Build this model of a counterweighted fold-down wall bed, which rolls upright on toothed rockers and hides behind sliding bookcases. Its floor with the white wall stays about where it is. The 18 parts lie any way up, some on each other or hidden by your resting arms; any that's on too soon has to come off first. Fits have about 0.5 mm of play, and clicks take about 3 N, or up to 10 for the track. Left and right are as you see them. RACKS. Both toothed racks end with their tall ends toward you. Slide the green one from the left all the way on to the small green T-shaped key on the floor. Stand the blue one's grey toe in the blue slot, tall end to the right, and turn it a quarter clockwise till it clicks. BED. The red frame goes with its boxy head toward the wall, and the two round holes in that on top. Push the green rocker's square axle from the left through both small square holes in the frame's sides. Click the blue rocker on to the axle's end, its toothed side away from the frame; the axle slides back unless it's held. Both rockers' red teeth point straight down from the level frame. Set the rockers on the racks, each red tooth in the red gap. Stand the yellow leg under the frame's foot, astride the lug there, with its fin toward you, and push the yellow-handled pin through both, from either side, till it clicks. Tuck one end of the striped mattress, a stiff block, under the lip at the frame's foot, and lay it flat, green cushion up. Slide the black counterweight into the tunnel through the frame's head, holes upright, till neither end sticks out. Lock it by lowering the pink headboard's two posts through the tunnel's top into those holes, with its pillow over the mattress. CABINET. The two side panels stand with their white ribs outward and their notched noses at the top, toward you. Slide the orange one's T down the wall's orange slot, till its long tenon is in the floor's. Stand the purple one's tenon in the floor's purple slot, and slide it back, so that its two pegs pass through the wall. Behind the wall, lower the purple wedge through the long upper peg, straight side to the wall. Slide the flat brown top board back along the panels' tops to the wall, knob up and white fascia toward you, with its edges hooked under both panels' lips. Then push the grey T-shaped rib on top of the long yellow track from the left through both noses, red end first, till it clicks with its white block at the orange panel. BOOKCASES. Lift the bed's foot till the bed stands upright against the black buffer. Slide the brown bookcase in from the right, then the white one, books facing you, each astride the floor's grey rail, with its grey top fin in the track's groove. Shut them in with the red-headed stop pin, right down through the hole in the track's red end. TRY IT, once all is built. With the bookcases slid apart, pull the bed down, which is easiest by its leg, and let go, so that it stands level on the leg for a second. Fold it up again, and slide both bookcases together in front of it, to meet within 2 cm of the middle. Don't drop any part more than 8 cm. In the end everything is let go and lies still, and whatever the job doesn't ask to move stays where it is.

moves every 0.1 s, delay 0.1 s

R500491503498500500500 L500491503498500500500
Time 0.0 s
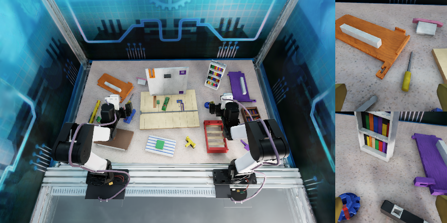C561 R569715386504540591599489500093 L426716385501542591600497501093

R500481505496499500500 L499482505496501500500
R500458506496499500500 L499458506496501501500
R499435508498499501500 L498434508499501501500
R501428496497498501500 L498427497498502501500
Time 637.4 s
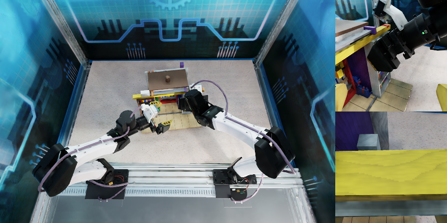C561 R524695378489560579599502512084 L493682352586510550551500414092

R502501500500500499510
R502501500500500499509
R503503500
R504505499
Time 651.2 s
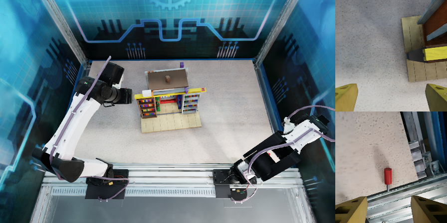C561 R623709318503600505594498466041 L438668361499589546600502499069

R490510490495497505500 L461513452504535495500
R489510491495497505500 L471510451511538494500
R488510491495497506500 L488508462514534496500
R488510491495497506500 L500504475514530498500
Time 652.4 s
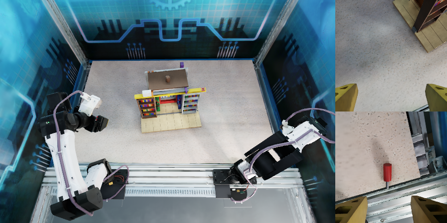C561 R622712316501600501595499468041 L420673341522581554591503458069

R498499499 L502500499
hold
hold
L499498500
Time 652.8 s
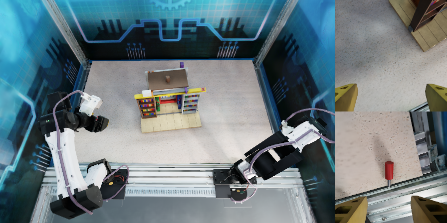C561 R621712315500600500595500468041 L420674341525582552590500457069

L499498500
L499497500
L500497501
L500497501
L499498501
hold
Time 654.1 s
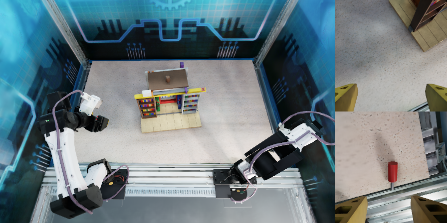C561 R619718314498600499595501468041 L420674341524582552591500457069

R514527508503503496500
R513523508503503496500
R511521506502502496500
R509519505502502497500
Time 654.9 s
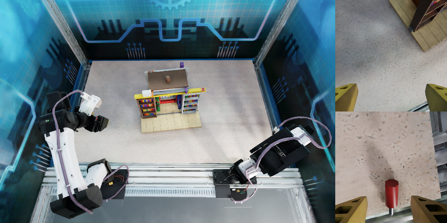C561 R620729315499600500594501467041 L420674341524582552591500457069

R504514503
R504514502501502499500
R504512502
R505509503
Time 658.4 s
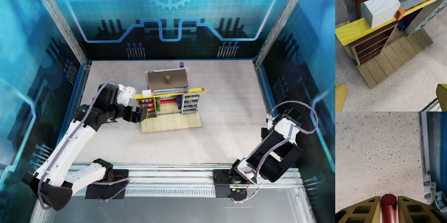C561 R620722333521597510596481481014 L463675351551572547584470454091

R482454585532488474490 L557500497493489480500
R474449584536489477490 L562499492492489478500
R467444577538491481490 L556495502491485474500
R462440571540493485490 L546490514490480471500
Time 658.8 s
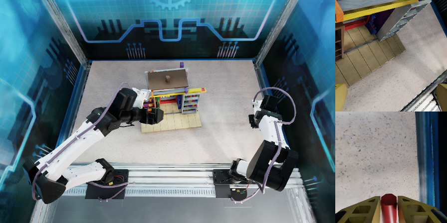C561 R609713356536586538593464493014 L482675346563565542577451459091

R454435563542493491490 L533485527490476469500
R446431557543492495490 L527482531490475468500
R442428547544492500490 L524480529490477467500
R439426540544492503490 L522480528490479467500
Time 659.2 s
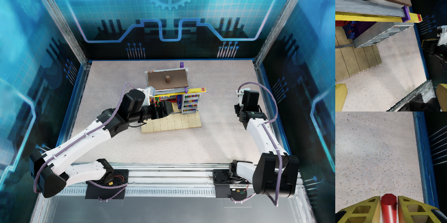C561 R592701372534567566591459496014 L493672351571552548566428480091

R436423528544492509490 L521479526489481466500
R432420521544492513490 L520478525489482465500
R432417509543491518490 L516480521491485469500
R433417501542491521490 L512483517493488474500
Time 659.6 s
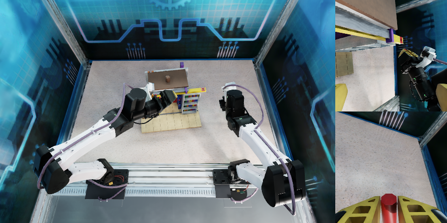C561 R569687378518545587594465498014 L499667357576537554544410499091

R442422493538491524490 L508488511496492482500
R449426488534492525490 L505493508498494488500
R455430484531491526490 L502498505499495493500
R456432481529489528490 L501503504500496496500
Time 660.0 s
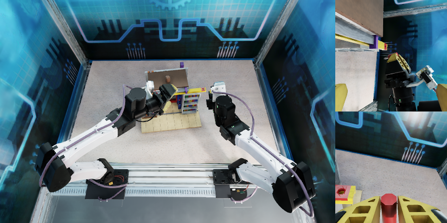C561 R548672376499522598598481505014 L501662360578527557528404506091

R467447497524492523490 L501505504500496498500
R477460513519495519490 L501506504500496498500
R489475523514499513490 L501504503500497499500
R495483525511500510490 L501502502
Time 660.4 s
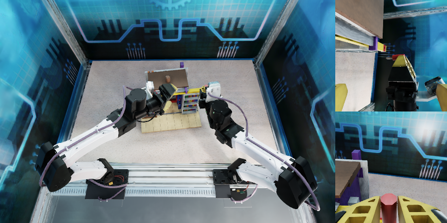C561 R537666376489509599599493511014 L501663360577525558526404507091

R497474515512499510490
R496466507513498510490
R495467504512497509490
R495467503512497509490
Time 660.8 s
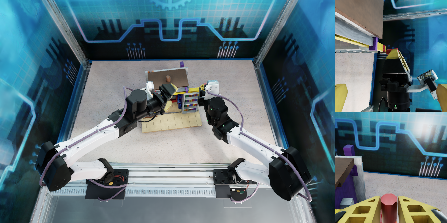C561 R538669380491510599599494509014 L501663361576524560525403507091

R495467503512497509490 L500502499
R495467503512498509490
R495467503512498508490
R495467502512498508490
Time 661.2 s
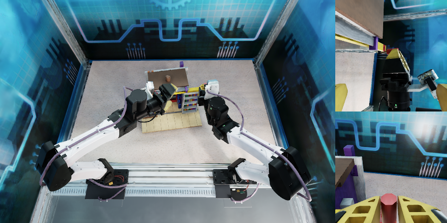C561 R538669380491509599599495510014 L501663361576524560525403507091

R495468501512498508490
R495469501511498507490
R497473500509499506490
R498478500507499505490
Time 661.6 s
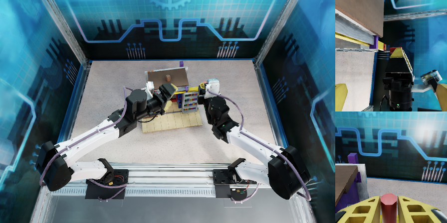C561 R537664381489502599599498511014 L501663361576524560525403507091

R501497499
R502513498496501497490
R502517498495501496490
R502517499495501496490
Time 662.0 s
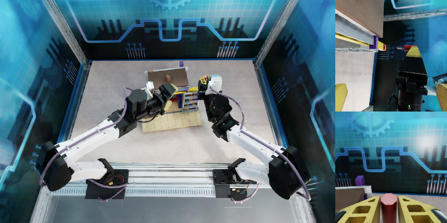C561 R536657381488493599599503513014 L501663361576524560525403507091

R503516499495501496490
R503516499495501496490
R502514499495501497490
R502509499497501498490
R502504499
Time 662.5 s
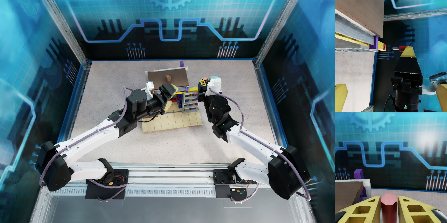C561 R536660381488497599599501512014 L501663361576524560525403507091

hold
R501498499
R501497500
R501498500
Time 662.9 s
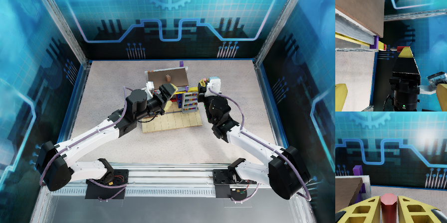C561 R536662381488499599599501512014 L501663361576525560525404507091

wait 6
R500501503501499500490
R500502506502497500490
R500503507502496500490
R499505506502496500490
R495508504501496500490
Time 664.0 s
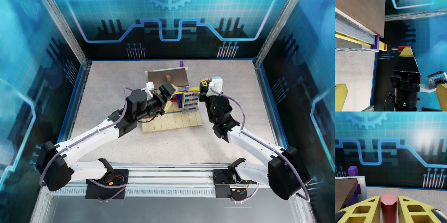C561 R538662382489498599599501511014 L501663361576525560526404508091

R494510503501497499490
R495509503
R495505503
R495502503
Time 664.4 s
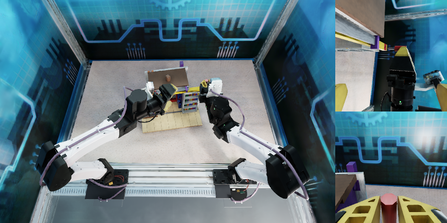C561 R538665382489499599599501511014 L501663361576525560526404507091

R495500503
R495501503
R495502503
R495502503
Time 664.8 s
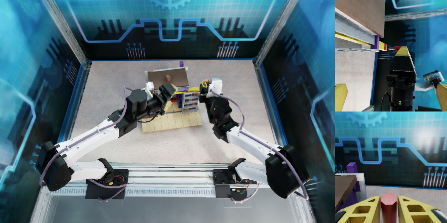C561 R538664382489498599599501512014 L501663361576525560526404507091

R496502503
R497500501
R498499500
hold
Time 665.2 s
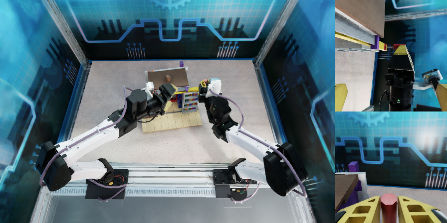C561 R537665383487497599599501513014 L501663361576525560526404507091

hold
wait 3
R499502500
R498502500
R498504499
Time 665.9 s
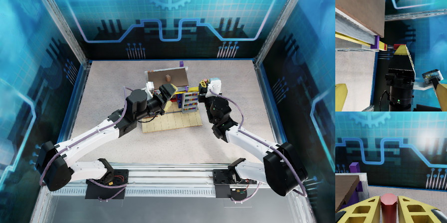C561 R537665383486497599599500514014 L501663361576525560526404508091

R498504499
R500505499
R500505500
R500505499
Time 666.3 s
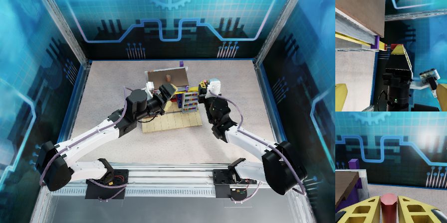C561 R537667383486498599599500514014 L501663361576525560526404507091

R499506500
R499506500
R500505500
R500505500
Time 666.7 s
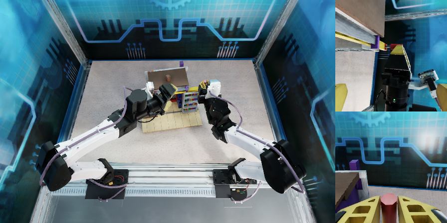C561 R537667383486495599599501514014 L501663361576525560526404507091

R500505500
R500505500
R499505500
R499505500
R499505500
R500504500
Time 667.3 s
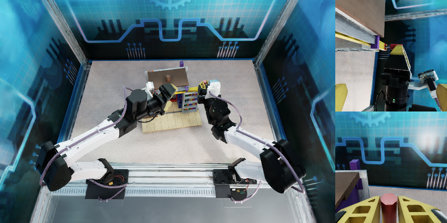C561 R537667383486496599599501514014 L501663361576525560526404507091

R500504500
R500504500
R500504500
R500504500
R500504500
R500502500
R500497500
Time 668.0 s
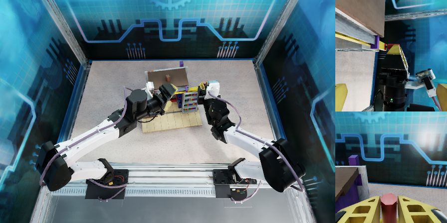C561 R537670383486498599599500514014 L501663361576525560526404507091

R501494500
R501494500
R500494500
R500495500
R501496500
R501499500
R500501500
R501503500
R500506500
R500504500
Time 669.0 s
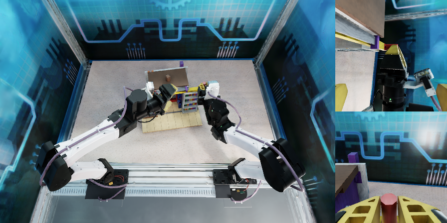C561 R537671383486499599599499514014 L501663361576525560526404507091

hold
hold
hold
R501500500501500502514
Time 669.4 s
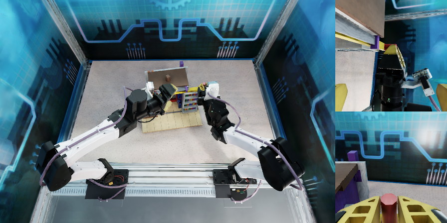C561 R537671383486499599599500514014 L501663361576525560526404507091

R500500500501500501510
R500500500500500501507
hold
R501498500
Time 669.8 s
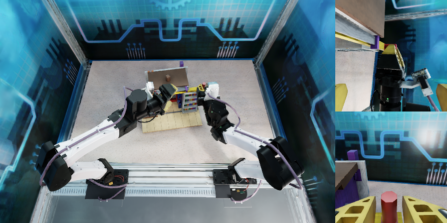C561 R537672383486498599599500514023 L501663361576525560526404507091

R500498500
R500498500
R500498500
hold
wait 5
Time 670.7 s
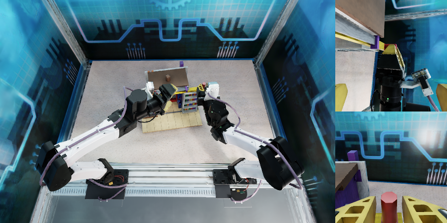C561 R537672383486498599599500514023 L501663361576525560526404507091

R503500493499501499500 L494512497504501508471
R505502487498502498500 L488524494508502516471
R506503477498502497500 L479540489511504526460
R508507470496502496500 L473550487513505533460
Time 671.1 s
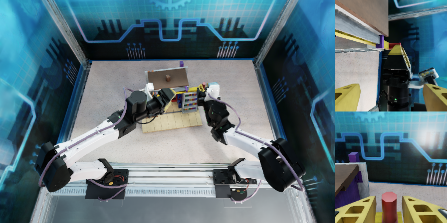C561 R537671381487497599599501513023 L500667359576528559533406503057

R510512468494502494500 L470552486513506535460
R511515469493502492500 L469551487513506535468
R517519484489503488500 L467552486512508535482
R521524499486505484500 L465554485512509536500
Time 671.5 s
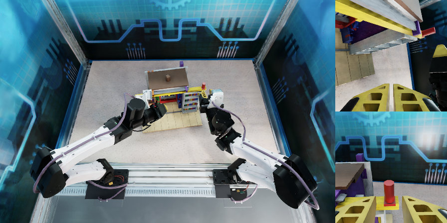C561 R539668371486496599599502514023 L492681354569543558559420488001

R525527508483506481500 L463563485510511540500
R526523510482505481500 L460571486508512543500
R523514507483502482500 L456577484505514546500
R521509505484499483500 L452580482503516548500
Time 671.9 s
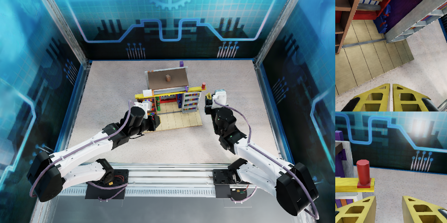C561 R547675372495511599599491506023 L482698349557560555581448473000

R519510502483497483500 L450575480501517546500
R518513501481495483500 L449570479500518545500
R517514499480493483500 L458559485499515536500
R517513496479492484500 L469549492499512528500
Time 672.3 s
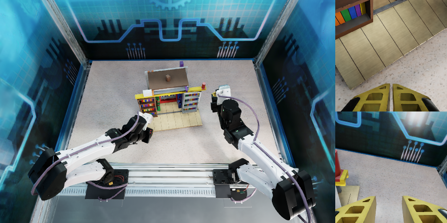C561 R555676375500525597598479506023 L470719343538579548589484457000

R517513491478491486500 L480539499498506518500
R517513487476490487500 L488532504498502511500
R519514479474489490500 L493518507500499505500
R520514472472488492500 L495510508501498503500
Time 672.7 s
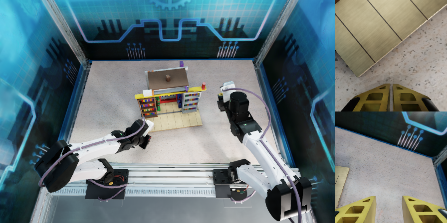C561 R563678374501542591595470513023 L465730340527587542586498448000

R519514461469487495500 L496504507502498502500
R516512452468486498500 L495504505501497502500
R509508442468485503500 L493506504500497503500
R503506434468484508500 L492506503500497503500
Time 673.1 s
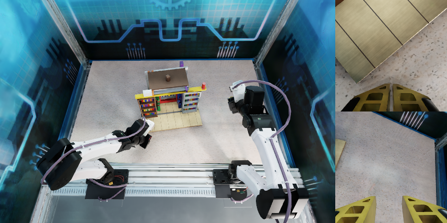C561 R573677367499562579593471523023 L465731341528586543585498448000

R493502428470485513500 L493505502500497503500
R486497425473485517500 L495503501
R481496436478488516500 L497502501
R480495447483490514500 L499502500
